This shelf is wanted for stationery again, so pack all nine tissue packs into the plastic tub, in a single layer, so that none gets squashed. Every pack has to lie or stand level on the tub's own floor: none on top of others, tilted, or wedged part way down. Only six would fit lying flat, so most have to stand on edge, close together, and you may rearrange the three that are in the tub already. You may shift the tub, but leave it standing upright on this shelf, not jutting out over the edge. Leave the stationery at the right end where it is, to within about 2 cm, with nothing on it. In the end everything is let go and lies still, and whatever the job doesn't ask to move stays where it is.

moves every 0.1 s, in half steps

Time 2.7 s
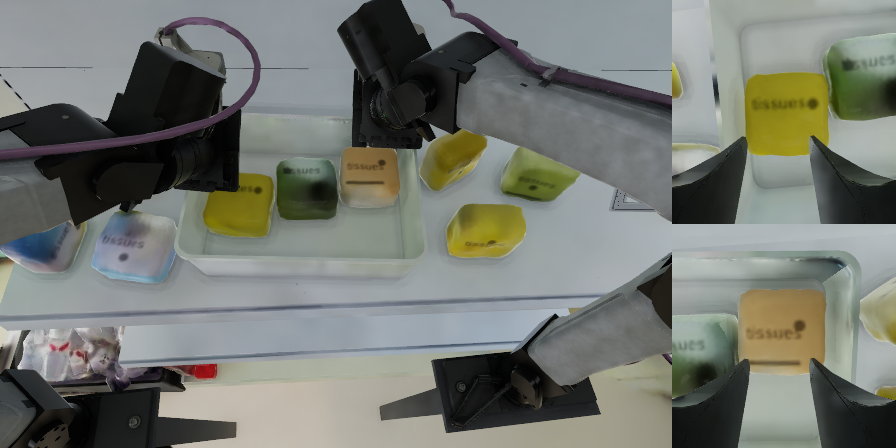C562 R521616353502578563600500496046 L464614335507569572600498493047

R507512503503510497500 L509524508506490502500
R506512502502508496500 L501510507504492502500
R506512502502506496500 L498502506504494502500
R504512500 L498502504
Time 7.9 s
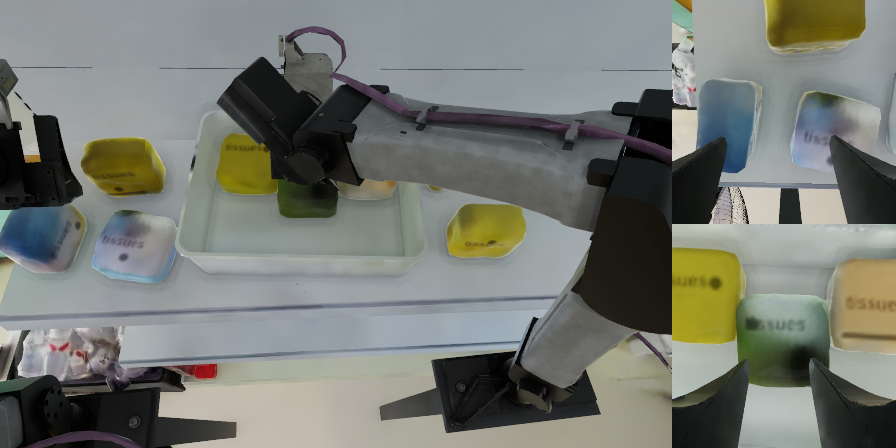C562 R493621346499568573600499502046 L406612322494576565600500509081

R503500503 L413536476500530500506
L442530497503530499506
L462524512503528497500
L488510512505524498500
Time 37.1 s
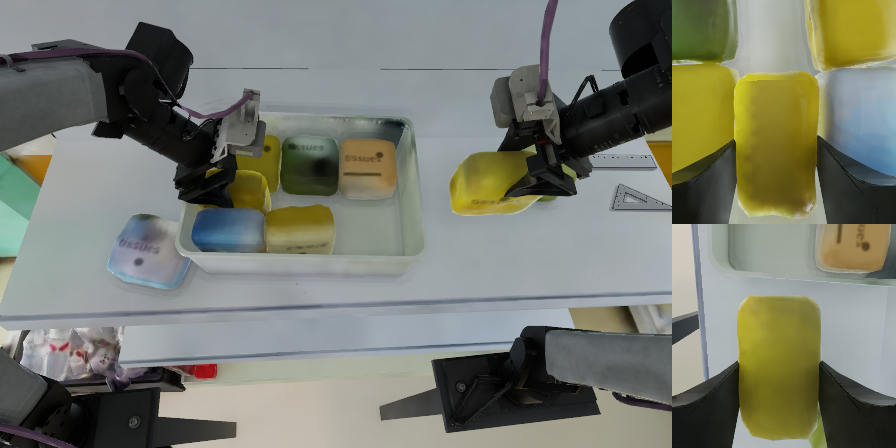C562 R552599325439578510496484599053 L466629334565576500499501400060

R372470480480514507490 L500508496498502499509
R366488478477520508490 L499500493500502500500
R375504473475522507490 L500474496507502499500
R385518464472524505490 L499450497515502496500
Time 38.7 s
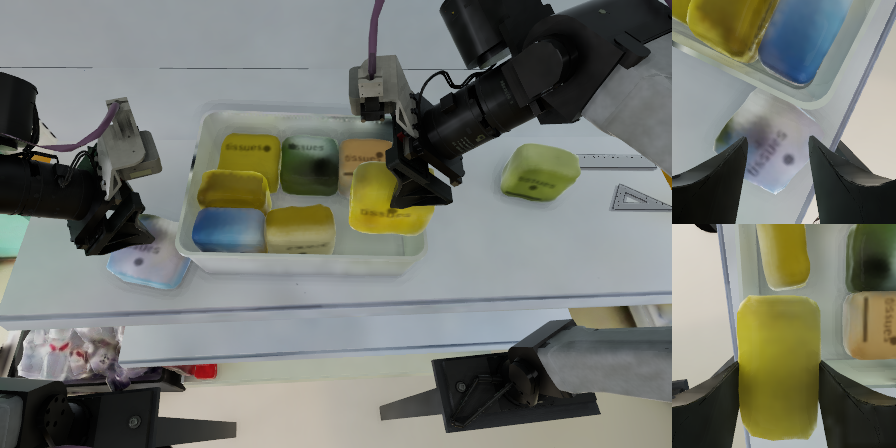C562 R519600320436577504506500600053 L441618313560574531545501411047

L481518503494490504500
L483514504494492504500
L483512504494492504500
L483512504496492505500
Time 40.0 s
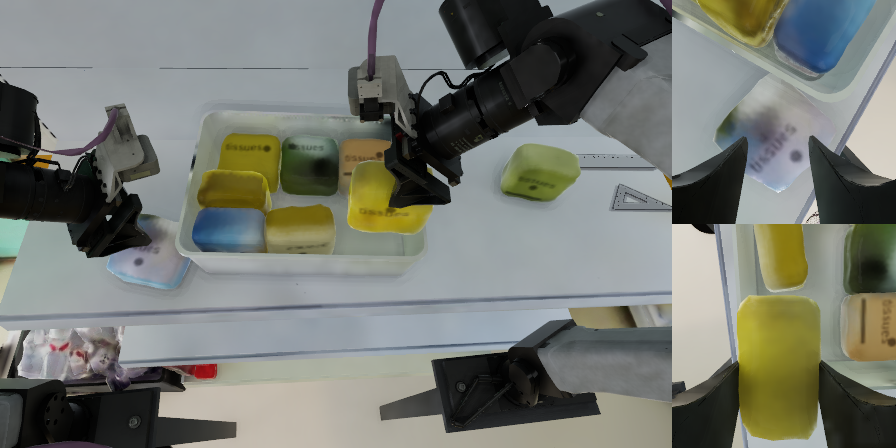C562 R519601320436577504506499600053 L438624315556576533551500414047

R492522488501492503490 L492554499
R495534487499492502490 L496556498
R497540488499494502490 L499558497
R498546488 L502560496
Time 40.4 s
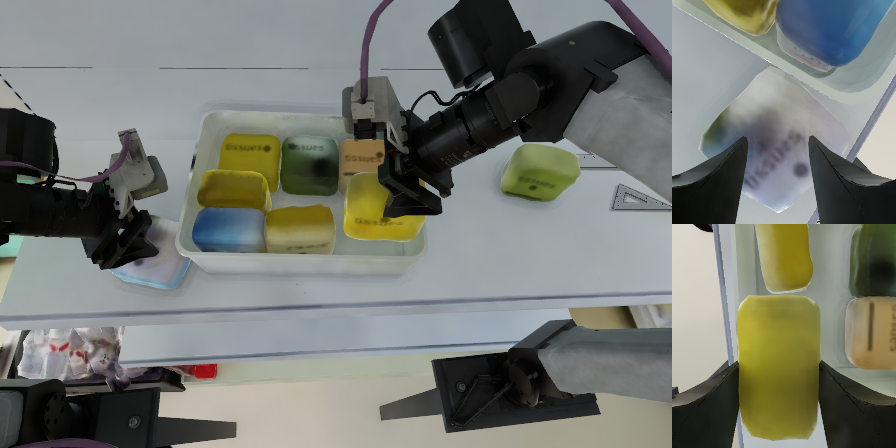C562 R518607320436577504504499600053 L437634315556576534552500414047

R499550487 L502562496
R501554487 L502542496
R500558489 L499536487493502501500
R500562489 L474532480491502505500
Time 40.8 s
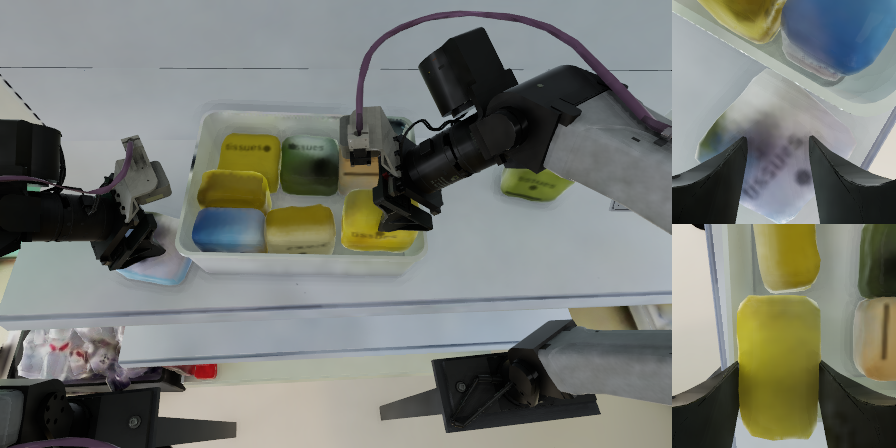C562 R518617319435576504504498600053 L438636317559572536551501414047

R500564489 L450532479491502505500
R503566488 L433532478492502508500
R503568488 L417534480494502515500
R503558488 L412532482494502519500
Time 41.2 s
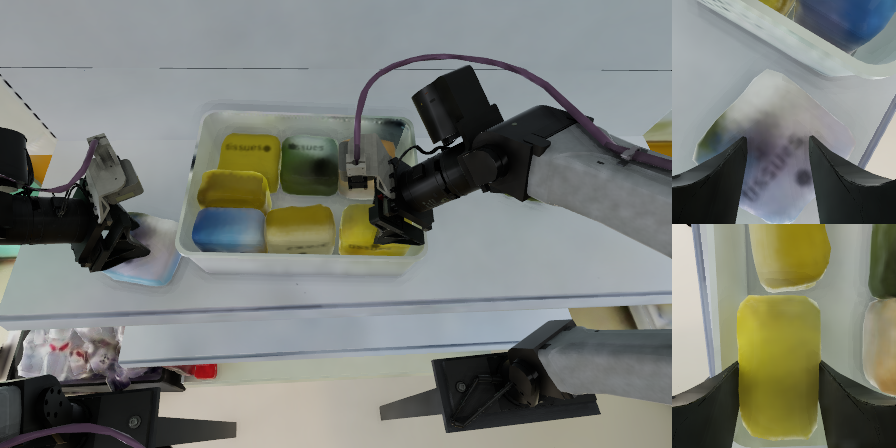C562 R518627319435576505504497600053 L431636316563568537552498415047

R504546486494498499490 L409534483495502522500
R504528491 L428536485494504524500
R505518493496500498490 L448536484493504525500
R502512494496500498514 L457508484491504527500
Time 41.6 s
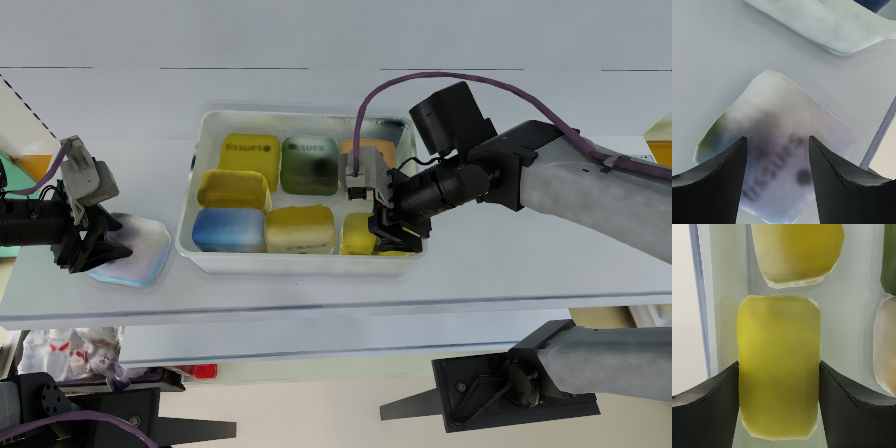C562 R518630319435576504503497600054 L426636315564567537551498414047

R502510494496500498512 L457478484489500526500
R502500496500498500508 L459472489492500523500
R502492496504500502500 L469468502500500520500
R500466500512500507500 L479452513508494517500
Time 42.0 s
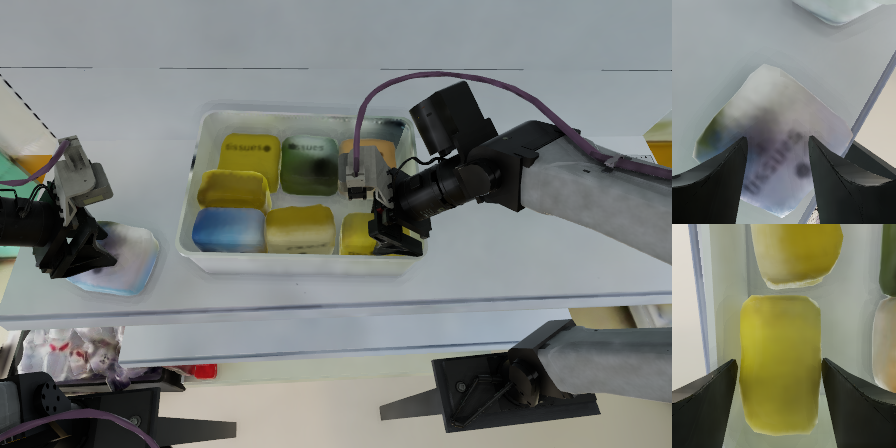C562 R518629319434575506503496600064 L422635311558575531552494415047

R500444500520500513500 L487434516513488516500
R520438493520502513500 L494416519518470519510
R539444484517502512500 L503408519517454520510
R581458474507504505500 L509412515516438524516
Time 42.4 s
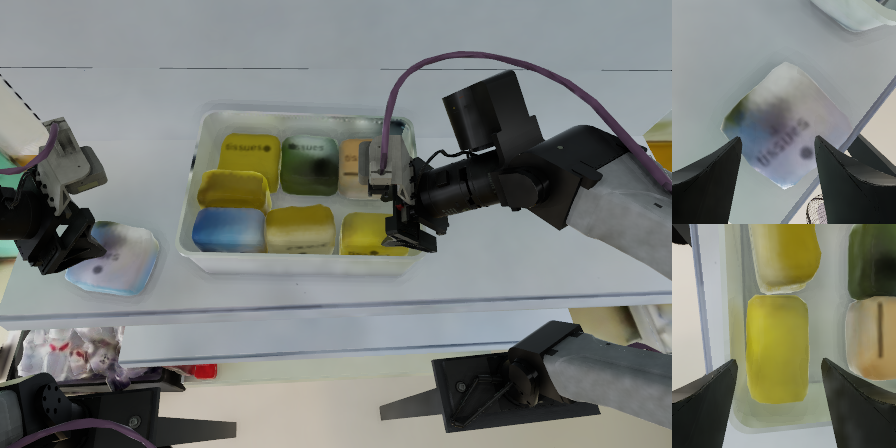C562 R522618317430570515506485599064 L421624313545578545563508423058

R612464472502504501500 L510422507509426524511
R629458488500500500506 L503454503505414524516
R627440509507496503507 L494476504504408526511
R623422544519490506508 L483504504504406526514
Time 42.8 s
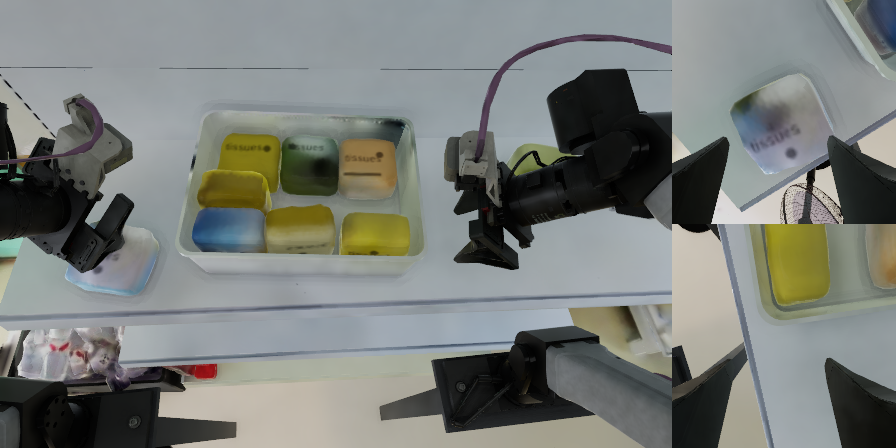C562 R546613311434574513518498598071 L426619313518580557583519447078

R626424562524486504500 L475526502506408527508
R630438584532484496505 L471532501505424524508
R631448595538484488500 L472526499504440521500
R628468603535488484505 L477506503507460514500
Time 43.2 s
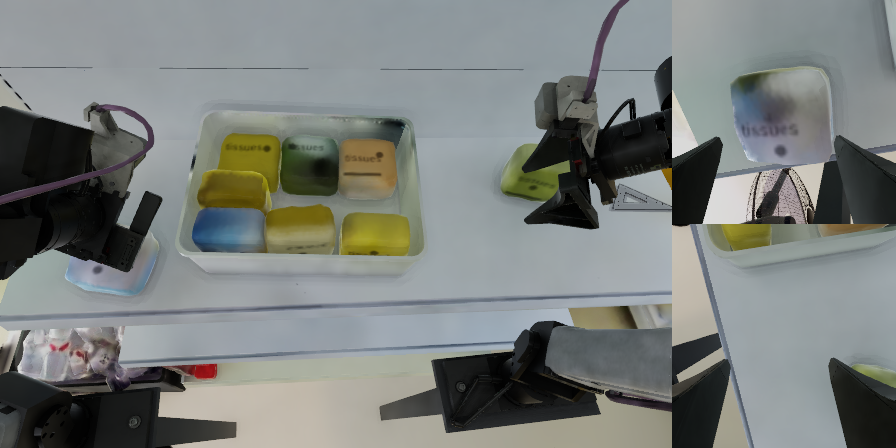C562 R568603324435573520519490598077 L425624313490582557593528476087

R628484607528492481500 L485496504509476508500
R615516608510496487506 L491492505508488506500
R605538610497500492500 L498492504505494504500
R585560606485502500505 L501494503
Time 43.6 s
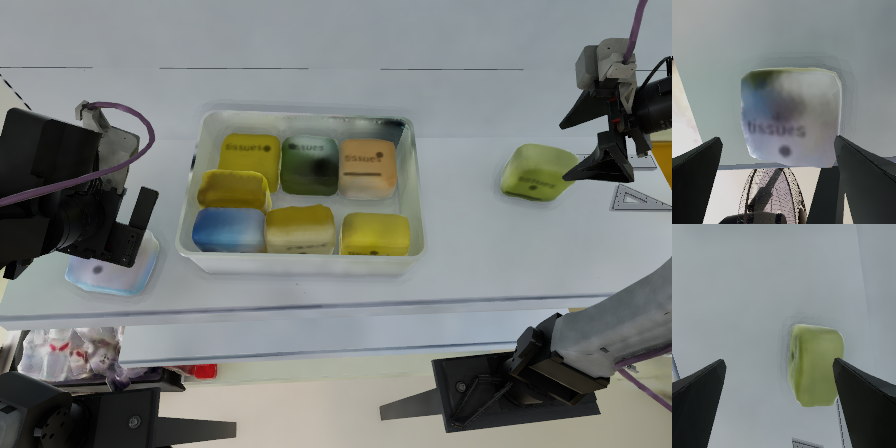C562 R585606343438575522517486597083 L423624313483580557594531484087

R572572601477504503500 L501494503
R552564577480506502500 L501494503
R534550554481506503500 L501494503
R519522526488506502500 L501494503
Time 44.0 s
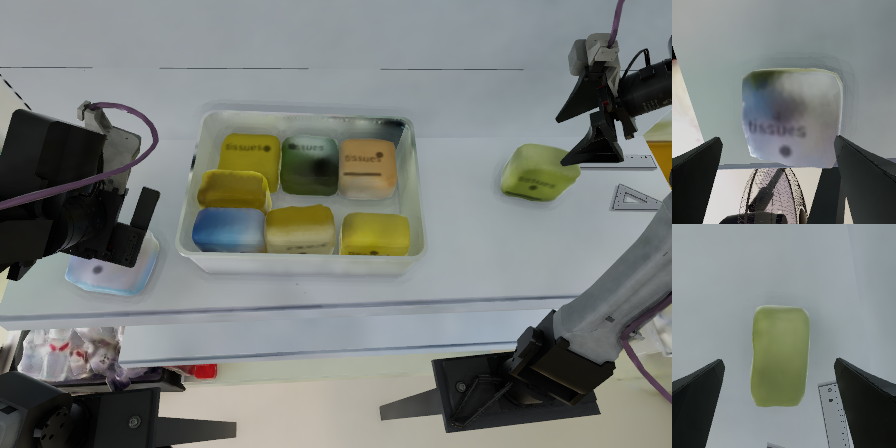C562 R593617356437576516519495598085 L423624313482580558593532485087

R511508511493504501500 L501496503
R504502500 L501496503
R504502500 L501496503
R504504500 L501496503
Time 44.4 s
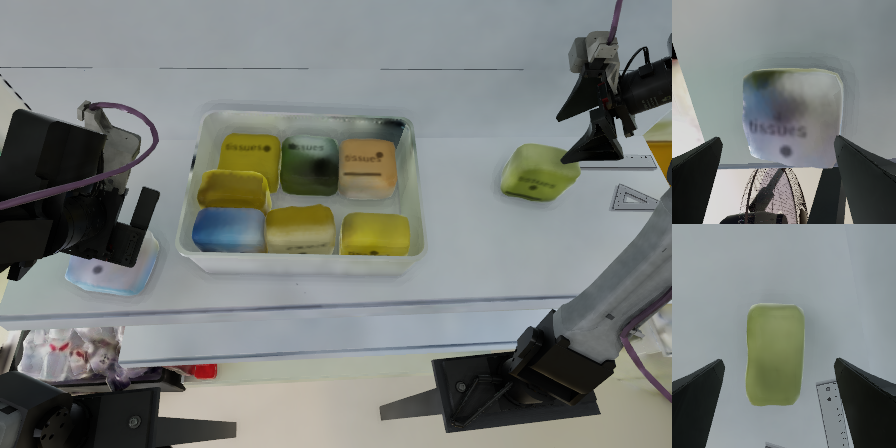C562 R594617357437576516520496598085 L423624313482580558593532485087

R504504500 L501496503
R504504500 L501496503
R503504499 L501496503
L501496503
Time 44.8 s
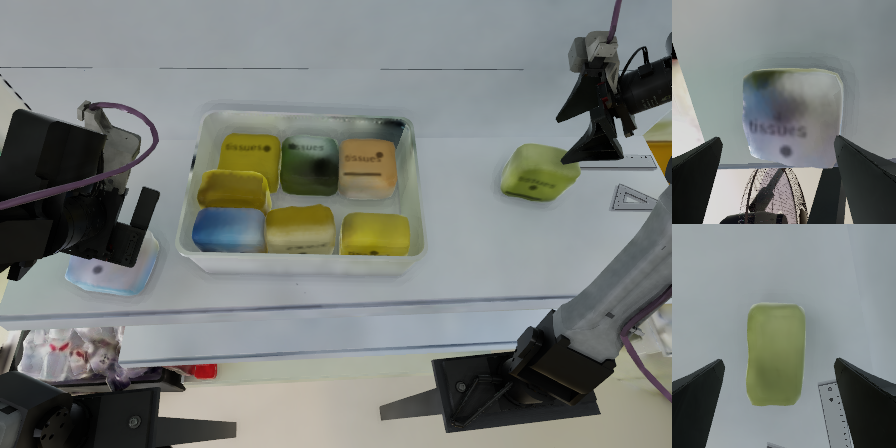C562 R594617357437576515520498598085 L423624313482580558593532485087

L501496503
L501496503
L501496503
L501496503
R500510496501502498500 L511512496503498499500
R502520490501504498500 L518528488503496497500
R501538483500506500500 L517542486501494498500
